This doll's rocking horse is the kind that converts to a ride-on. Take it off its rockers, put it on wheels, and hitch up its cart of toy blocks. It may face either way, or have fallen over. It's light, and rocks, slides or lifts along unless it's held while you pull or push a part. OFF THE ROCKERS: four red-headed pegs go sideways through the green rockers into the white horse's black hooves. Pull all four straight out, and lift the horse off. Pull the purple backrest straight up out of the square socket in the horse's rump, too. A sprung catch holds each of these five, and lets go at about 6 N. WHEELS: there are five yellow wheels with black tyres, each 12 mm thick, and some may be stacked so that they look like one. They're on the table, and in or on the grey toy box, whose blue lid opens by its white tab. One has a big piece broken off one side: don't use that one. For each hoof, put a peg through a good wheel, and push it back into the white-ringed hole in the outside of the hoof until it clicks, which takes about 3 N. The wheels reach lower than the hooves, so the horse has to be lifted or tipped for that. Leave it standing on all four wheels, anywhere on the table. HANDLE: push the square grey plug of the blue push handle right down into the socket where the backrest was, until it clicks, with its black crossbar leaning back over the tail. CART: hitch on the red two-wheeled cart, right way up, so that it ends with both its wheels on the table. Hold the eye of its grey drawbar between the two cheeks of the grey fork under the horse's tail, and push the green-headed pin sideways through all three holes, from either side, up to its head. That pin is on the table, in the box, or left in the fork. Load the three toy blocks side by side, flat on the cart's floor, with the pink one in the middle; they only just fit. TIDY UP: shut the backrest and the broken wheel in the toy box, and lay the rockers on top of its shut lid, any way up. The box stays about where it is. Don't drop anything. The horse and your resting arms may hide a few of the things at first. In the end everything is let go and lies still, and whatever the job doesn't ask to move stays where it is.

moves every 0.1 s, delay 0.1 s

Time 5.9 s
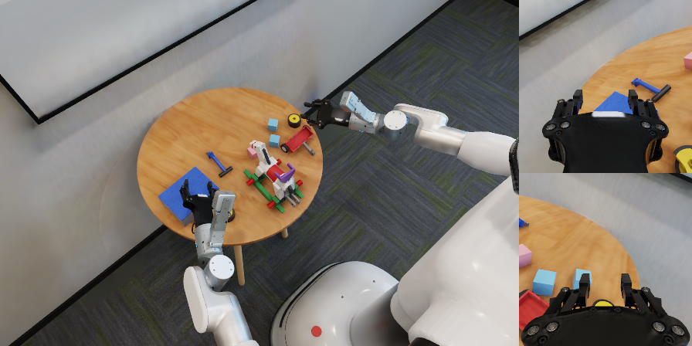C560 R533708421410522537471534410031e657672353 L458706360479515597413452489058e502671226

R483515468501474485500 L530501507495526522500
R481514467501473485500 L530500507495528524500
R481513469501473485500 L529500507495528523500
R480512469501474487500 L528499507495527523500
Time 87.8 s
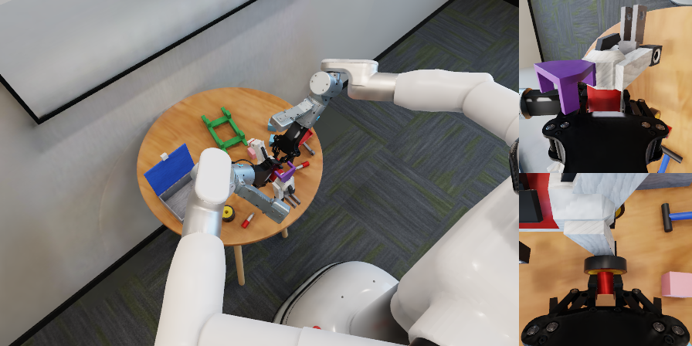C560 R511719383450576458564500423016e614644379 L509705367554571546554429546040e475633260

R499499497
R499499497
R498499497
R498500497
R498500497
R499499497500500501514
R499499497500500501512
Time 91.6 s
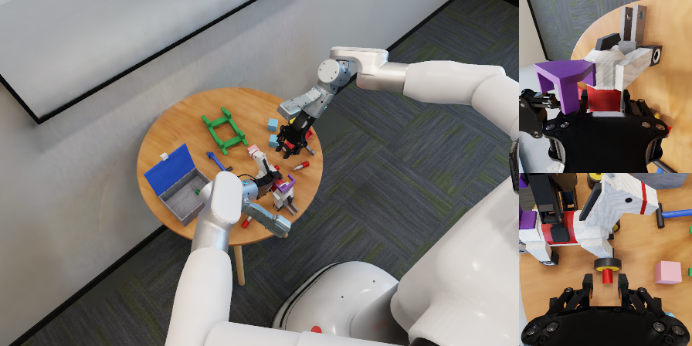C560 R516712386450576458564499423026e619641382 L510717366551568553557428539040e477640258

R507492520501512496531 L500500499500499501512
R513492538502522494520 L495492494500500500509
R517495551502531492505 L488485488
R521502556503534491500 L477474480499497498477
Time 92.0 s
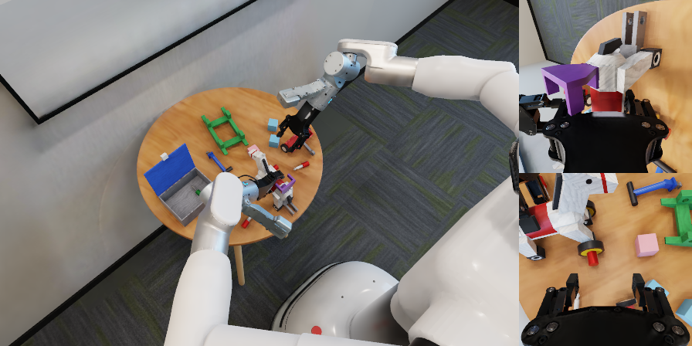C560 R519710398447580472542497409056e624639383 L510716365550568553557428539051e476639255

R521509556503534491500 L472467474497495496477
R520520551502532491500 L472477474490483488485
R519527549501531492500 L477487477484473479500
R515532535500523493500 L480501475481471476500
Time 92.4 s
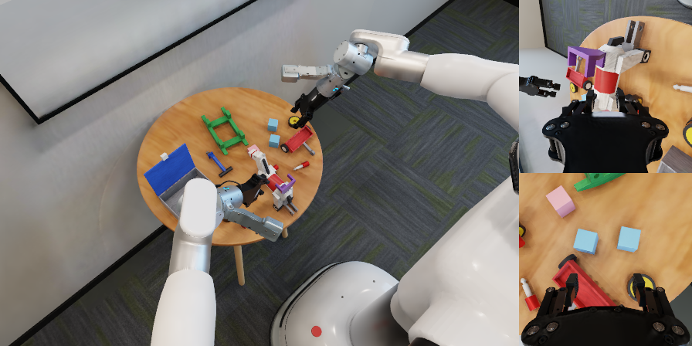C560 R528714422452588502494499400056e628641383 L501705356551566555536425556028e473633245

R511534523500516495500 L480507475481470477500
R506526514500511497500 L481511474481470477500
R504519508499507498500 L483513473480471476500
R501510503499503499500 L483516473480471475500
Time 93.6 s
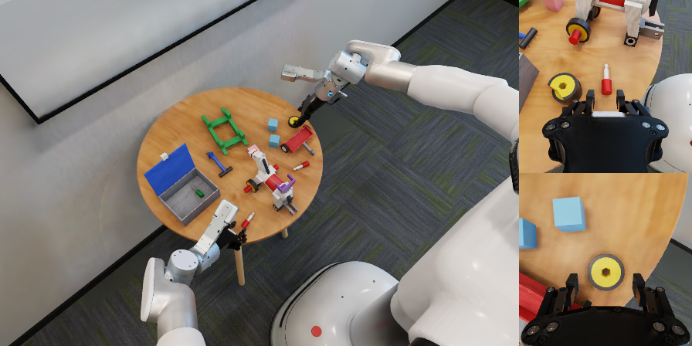C560 R532726432460591512470500405056e622646380 L485727336543564563418499557028e476638231

L503502501
L500502499
L500502499
hold
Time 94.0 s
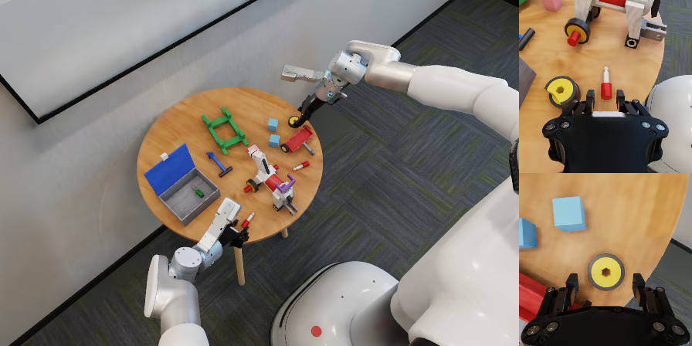C560 R532727432460591512470500405056e622646380 L486728337543564563418499557028e476639232

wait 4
R498505501 L504504502
R495510502 L506508506
R495514501 L508510508
R494513501 L507510508
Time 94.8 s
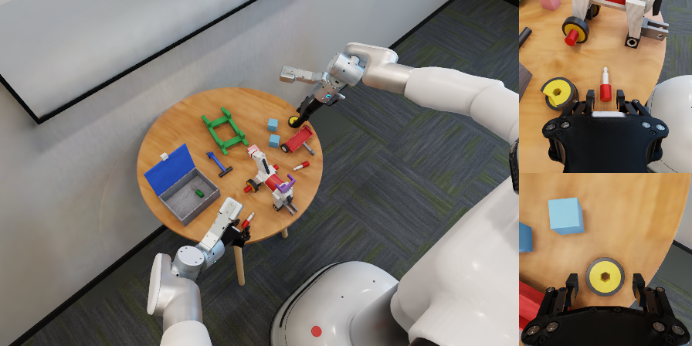C560 R531729433459590512470499405056e620647379 L487730339544564563418499557028e476640234

R495511502 L506508507
R496508501 L505507506
R499503501501500500460 L502504503500500499472
R500500501501500500460 L501502500500500499472
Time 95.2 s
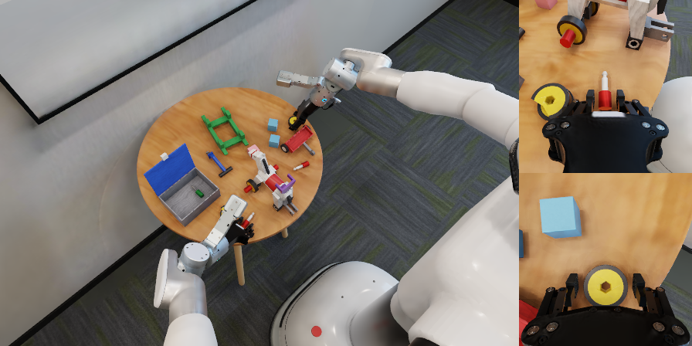C560 R529733433459591512470500405051e615648378 L490732341544564563418500557022e477642237

R500500500500500500460 L500500500500500500483
R500500500500500500460 L500500500500500500485
R500500500500500500460 L500500500500500500485
R500500500500499500460 L500500500500500500485
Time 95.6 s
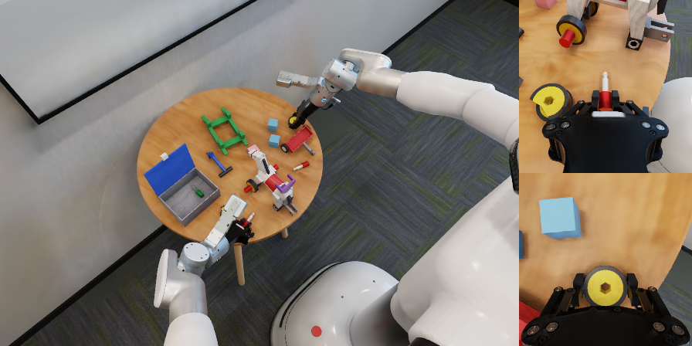C560 R529733433459590513470500405043e616648378 L490733342544564563418500557015e477642237

R500490500 L500492500
R501479499 L500483500
R499463491496499505490 L500469502502500501490
R498453483492498509490 L501461504503501501490
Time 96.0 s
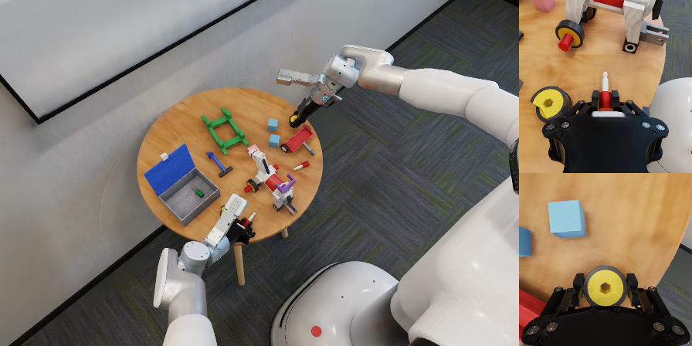C560 R529728431459590511470498404043e619647379 L491729341545564563418500558015e476640235

R500446474489497513490 L505451507505503502490
R499443467487496516490 L509443509507505503490
R501453458484497520490 L517441514511509504490
R502463452481499522490 L523445518515511505490
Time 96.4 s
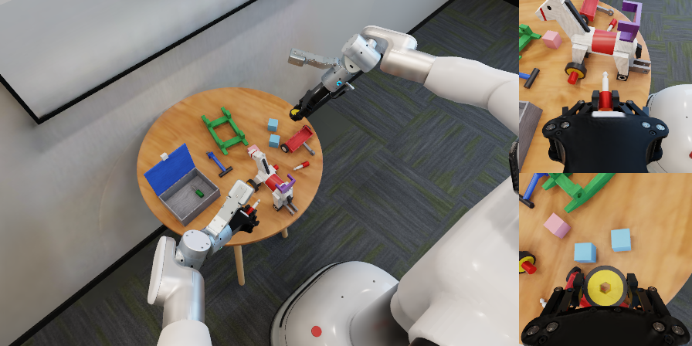C560 R527707419440580494477476406043e634645381 L494710344547560565422494562015e475634230

R504475447480500523490 L531455521518513505490
R503479446480501523490 L535464523519515506490
R504486443480503523490 L534478522517514506490
R504488442480505523490 L530487520515512505490e502515515
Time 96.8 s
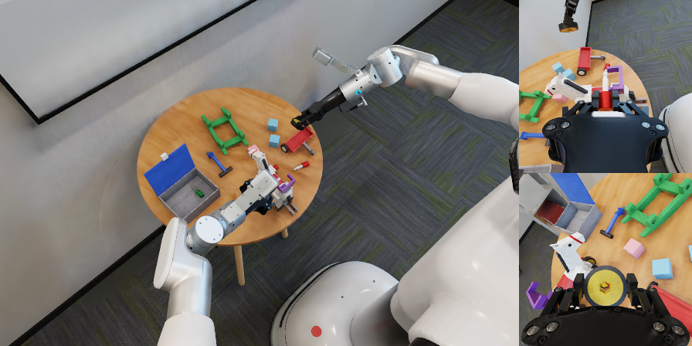C560 R526693398416549476491444417043e650653374 L507694352555548568437471572015e474633231

R505494440480507521490 L521497513510508503490e503515512
R504496440480508520490 L514502508506505501490
R504501446483507517490 L506503504503502500490
R503505453485506514490 L502500502
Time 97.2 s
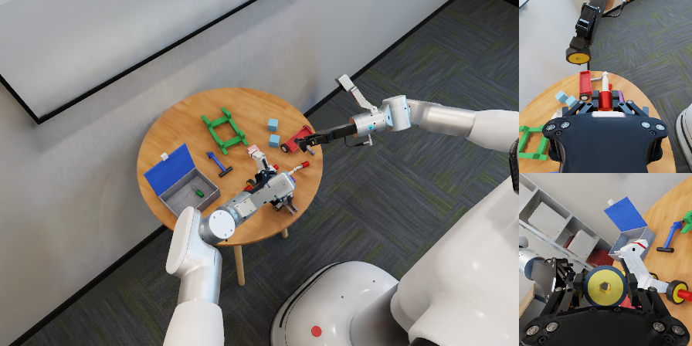C560 R526688376403512478505424435043e662662361 L515692356561541568446459573015e475637235

R502504467489504509490
R501503477493502506490
R500500488497501503490
R500501493
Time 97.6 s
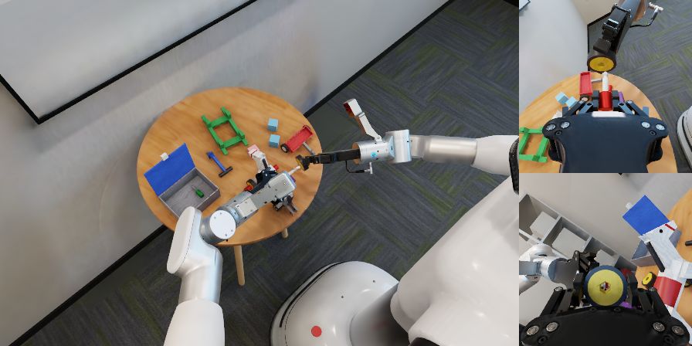C560 R526690365401497484511417445043e665668353 L515693357561540568446458573015e475638236

R500499497
R500499498
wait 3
L501500502
L502500503
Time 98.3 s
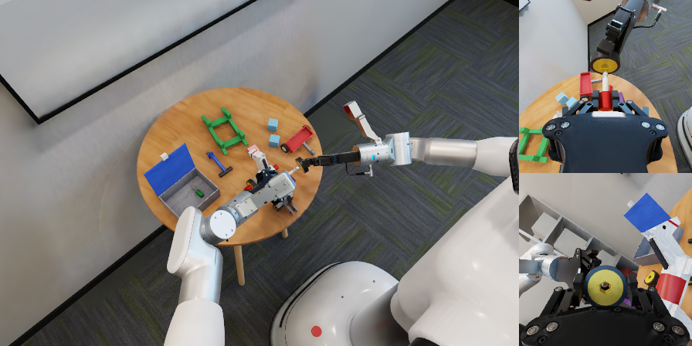C560 R526689364401497484511417445043e665668352 L515693357561540568446458573015e475638236

L505499504
L507498504
L508498504
L507498504
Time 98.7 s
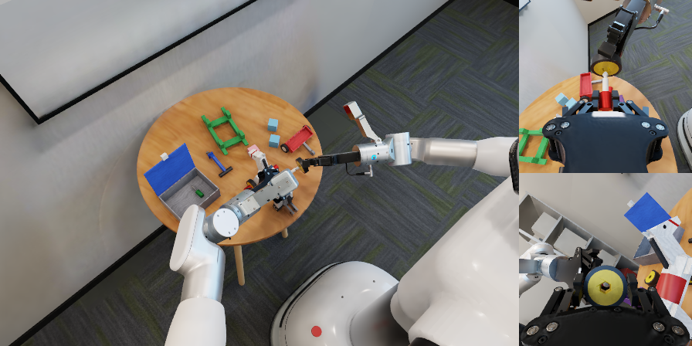C560 R526689364401497484511417445043e665668352 L516692358561540568446459573015e475638237

L507498505
L506497504
L507497504
L508497505
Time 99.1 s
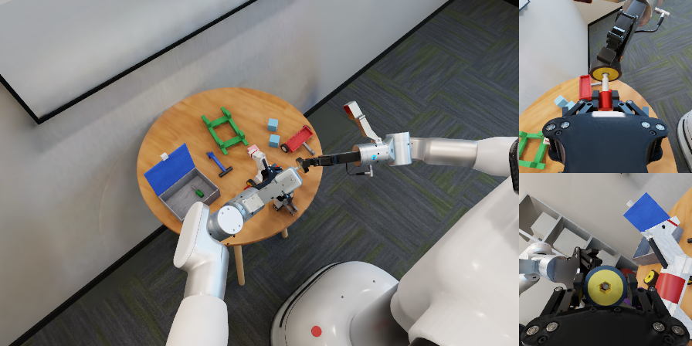C560 R526690364401497484511417445043e665668352 L519692359561540568445459573015e475639238

L507497504
L506497504
L506497505
L506497504
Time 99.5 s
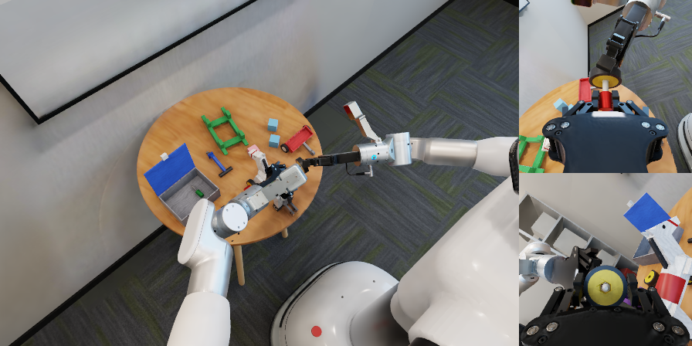C560 R526690364401497484511417445043e665668352 L521691360561540568446459573015e475639239

L506498504
L506498505
L505498504
L502498502
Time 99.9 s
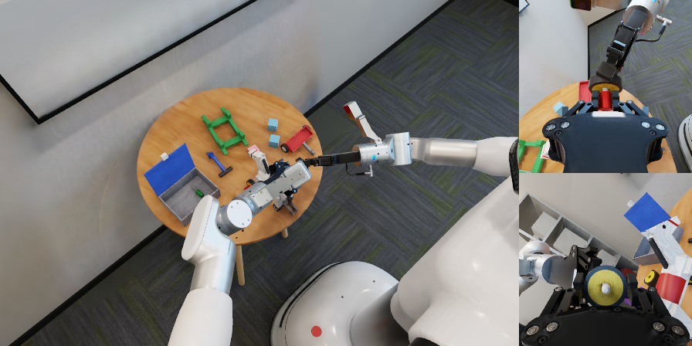C560 R526690364401497484511417445043e665668352 L523691362561540568446459573015e475639240

hold
hold
hold
R500500500500500500514
R500500500500500500513
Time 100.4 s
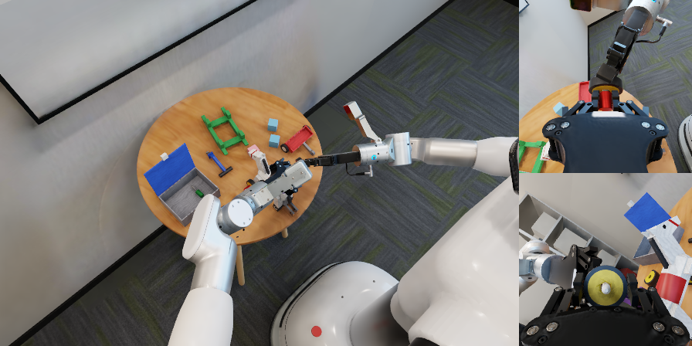C560 R526690364401497484511417445043e665668352 L523691362561540568446459573015e475639240

R500500500500500500510
hold
hold
hold
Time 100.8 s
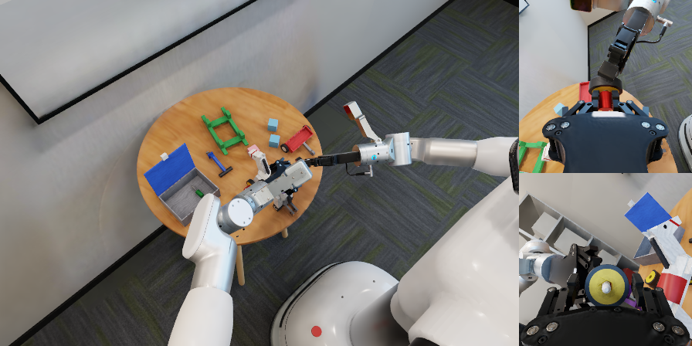C560 R526689364401497484512417445054e666668352 L523690362561540568446458573015e475639240

hold
R512501502 L492502495
R523501504 L484504490
R520505506512495503500 L475489483495498497490
R510508504524490507500 L473472479490497495490
R498510506531488509500 L462476472486496494490
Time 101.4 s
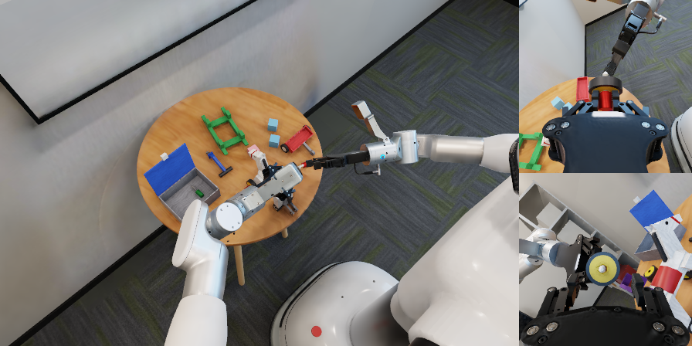C560 R533690364403496477518425437054e667666353 L518688357562542566444465575016e475637236

R491510505533486511500 L453491464481495491490
R487509505534485511500 L455522467482494492490
R486509506535485511500 L464541476487495494490
R485507505536485512500 L480557482490497495490
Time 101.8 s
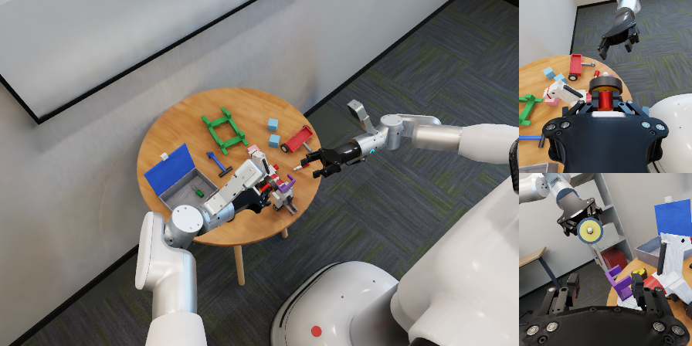C560 R531696364411499454543467416054e656667360 L502688345564550559437489577016e474632231

R485508505536485512500 L489562489494498497490
R486508504535484512500 L495555492496499498490
R486508505535484511500 L497547493496499498490e507523512
R486507505536484511500 L498532495497500498490e506518509
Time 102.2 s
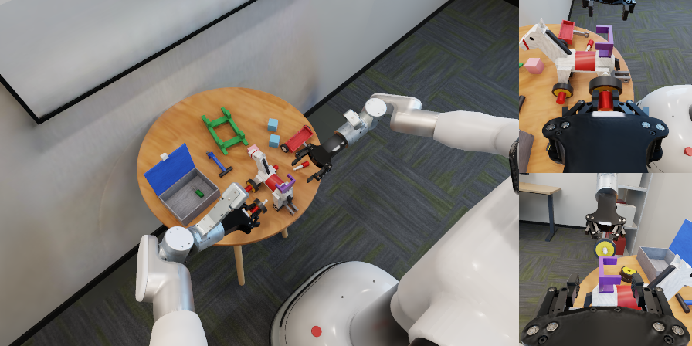C560 R526701364423515438564519426054e642665367 L496710341564552557435497576016e475638235

R486507504536484512500 L500522496498500498490
R486507503535484512500 L499511498
R486507503535484512500 L500505498
R486506503535484512500 L501502498
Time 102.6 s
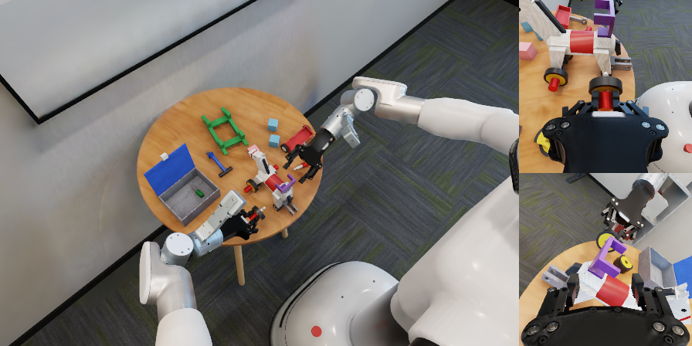C560 R521706365435539435571561465054e632661372 L496717340565552556435499576016e477642237

R486506501534484512500 L501502498
R487504499531485511500 L501502498
R488503499528486510500e496496503 L501502498
R490501500523489509500e498496503 L501502498
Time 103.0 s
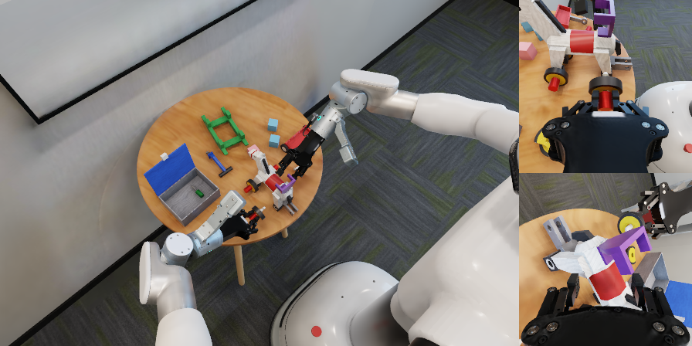C560 R517711367441561446564576516054e628659373 L496717340565552556435499576016e477642237

R493502499519490507500 L501502498
R495503499517491506500
R494503498517492506500
R496501497509495504500
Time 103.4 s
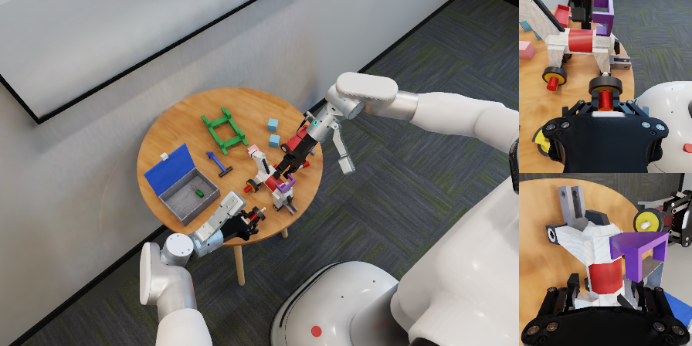C560 R514713368442570458552571547054e628658374 L496717340565552555435499576016e477642237

R499498497e501496503
Re501495504
R501500502
hold
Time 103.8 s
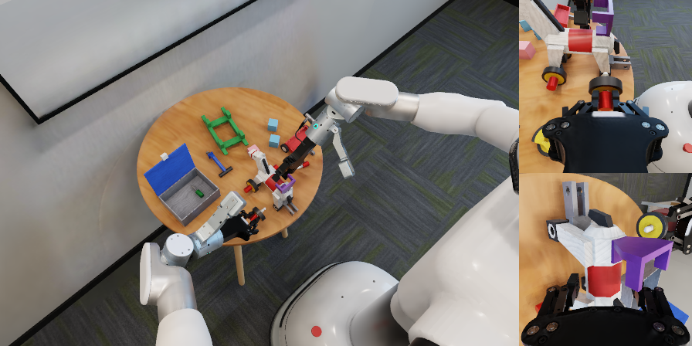C560 R513713367442570459549570551054e628658374 L496717340565552555435499576016e477642237

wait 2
R496503499
R492508497
R491511495
R491512494499500499500
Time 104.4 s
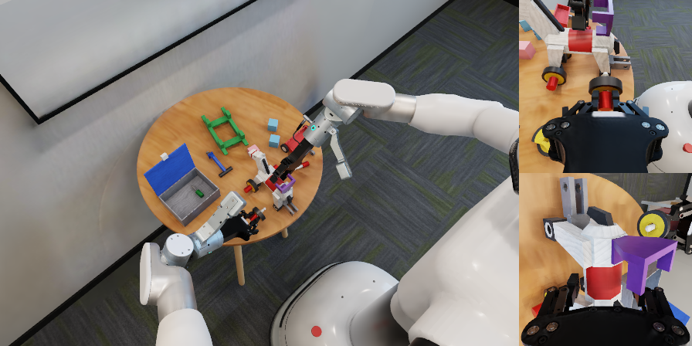C560 R511714366441570459549570551054e626658373 L496717340565552555435499576016e477642237

R493510495e491496502
R495508495e493494503
R498504499501500499460
R499502501500500500460
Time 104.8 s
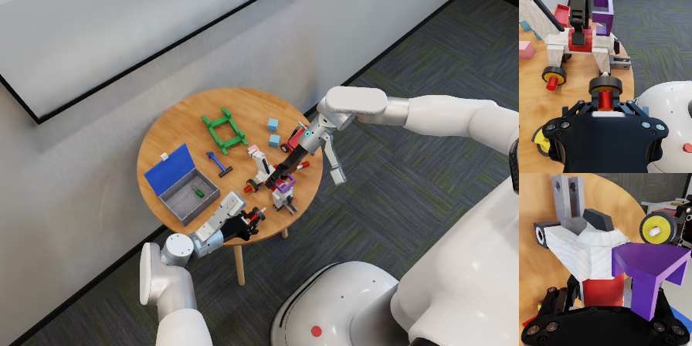C560 R509718364442570459550571551048e623658374 L496717340565552555435499576016e477642237

R499500500500500500460
R500500500500500500461
R500500500500500500461
R500499500500500500461
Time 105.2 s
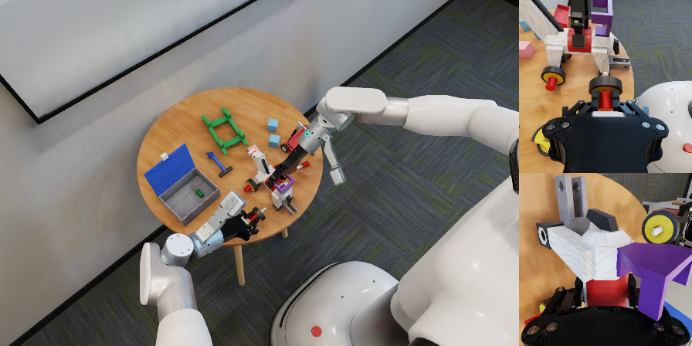C560 R509718364442570459550570551040e623658374 L496717340565552555435499576016e477643238

R498489501500501499490 L499501507505503504490
R496479501500503497490 L497503514510506508490
R488470506501510493490 L496504521515508511490
R481466510501516490490 L495504525517509512490
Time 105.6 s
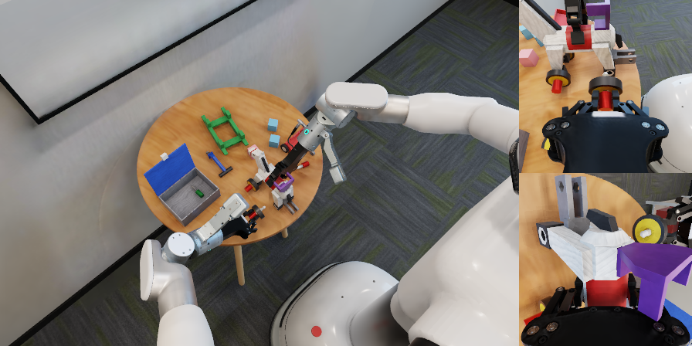C560 R508715365444574462557567548040e622656374 L495719343564552557441486580016e477644240

R482470506501512493490 L496502520513506509490
R486478503500507496490 L497501515509504506490
R493489502500503498490 L498500508504502503490
R496493501 L500500504
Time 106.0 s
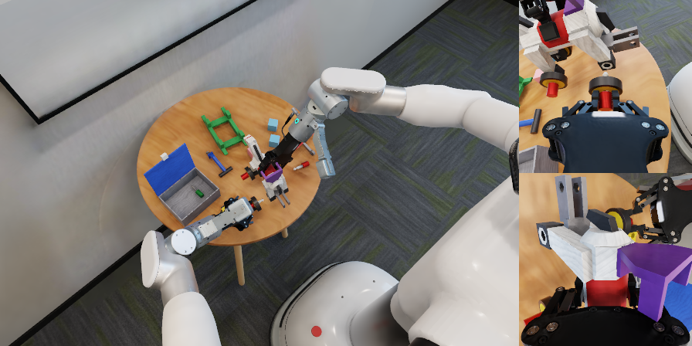C560 R503706367447580470570560538040e617653376 L494720349563550559451467580016e478646246

R498496501 L500498502
R498497501 L500498502
R498497500 L499498502
R498496500 L499498502
R498496500 L499498502
R498496500 L499498502
R498497500 L499498502
R498497500 L500498502
R499497500 L500498502
R499497500 L500498502
R499497500 L500498502
R499498501 L500498502
R499498501 L500498502
L499498502
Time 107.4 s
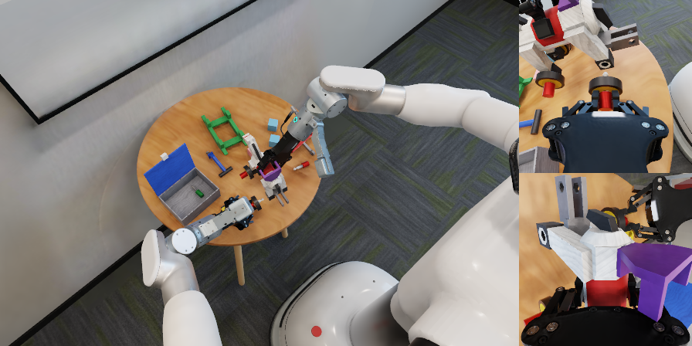C560 R503705368447580471570560538040e617652376 L494720350563550559451467580016e479647246

L499498501
L500499501
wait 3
L501500501501500499490
L503500502
L505500502
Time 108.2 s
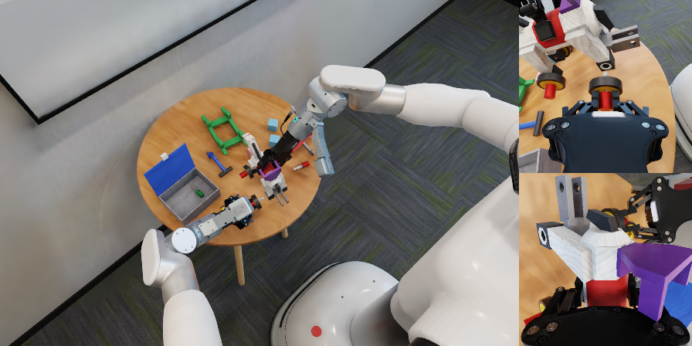C560 R503705368447580471570560538040e616652376 L494719350563549560451466580016e479647246

L507501502
L507501502
L507501502
L508500503
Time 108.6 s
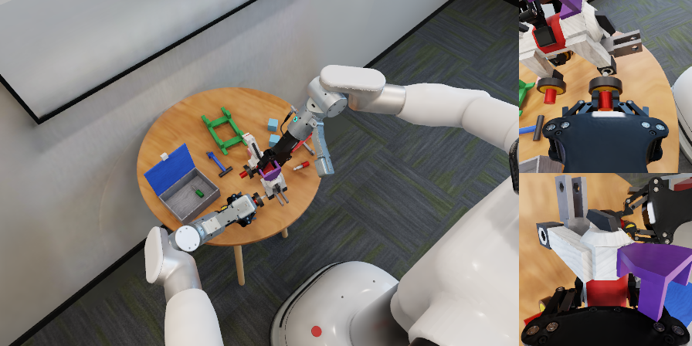C560 R503705368447580471570560538040e616652376 L496719352563548560450466580016e479647247

L507501502
L507500502
L508500503
L507500503
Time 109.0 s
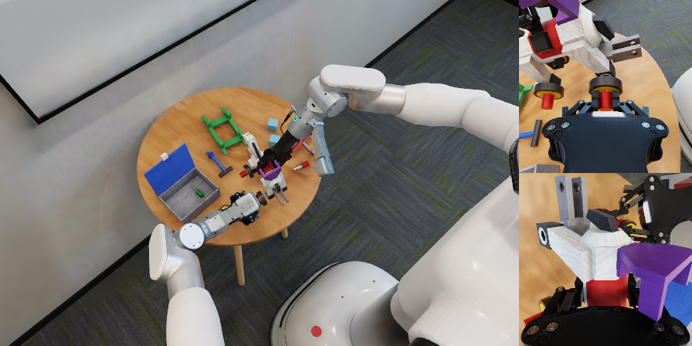C560 R503705368447580471570560538040e617652376 L498719353563549560450466580016e479647247

L507499502
L508499503
L506499502
L503500501
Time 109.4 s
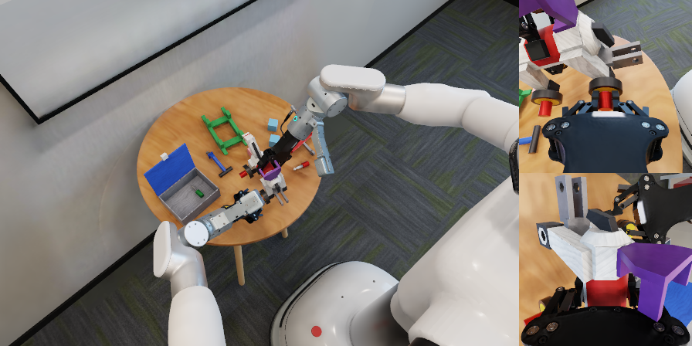C560 R503705368447580471570560538040e617652376 L500719354563549560450466580016e479647247

L503500500
L502500500
L502500500
L502500500
L502500500
L502500500
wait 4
L501500500500500499514
L501500500500500499512
L500500500500500500509
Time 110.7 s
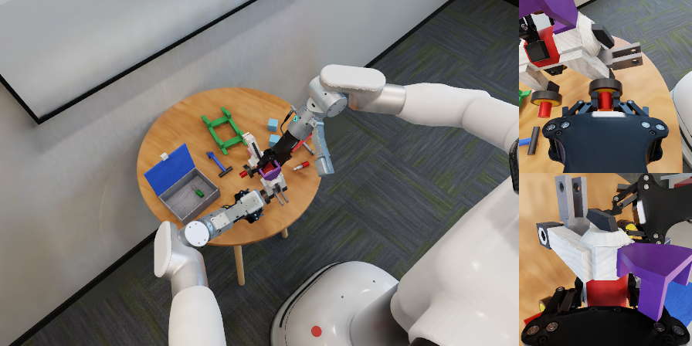C560 R503705368447580471570560538040e617652376 L501719354564548560450466580021e479647247

hold
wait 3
L496498496
L492495493
R502505498499497502490 L487492490
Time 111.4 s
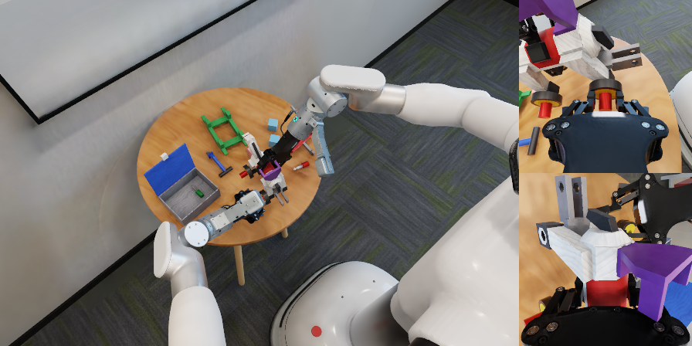C560 R503705368447580471570560538040e617652376 L501718353564548560450466580026e479647246

R506510497498494504490 L483490488
R512519498496491505490 L485491491
R515524498495488506490 L488494494
R514524499496491504490 L493496497
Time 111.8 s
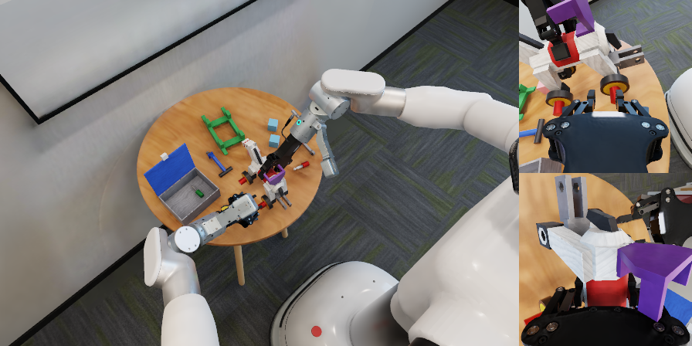C560 R504708365445574461559568543040e618654375 L497715349564548560450467580026e478645243

R511521500497494502490 L494498499
R506515501498497501490 L496499499
R502512502 L496499500
R501506502e499495503 L496499500
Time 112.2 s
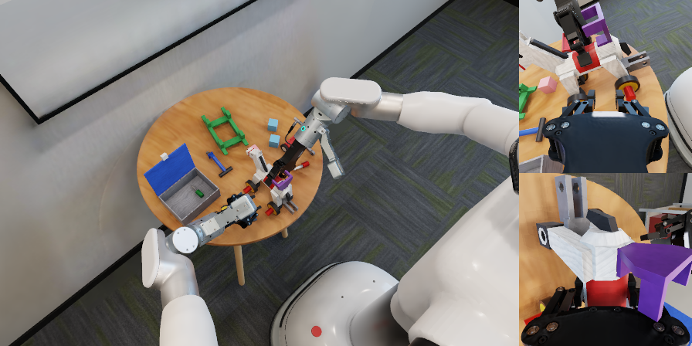C560 R508716364446570454553571545040e619656374 L496715349564548560450466580026e477645243

R501502501e500494504 L496499500
R502502504 L496499500
R501501503 L496499500
R501501502 L496499500
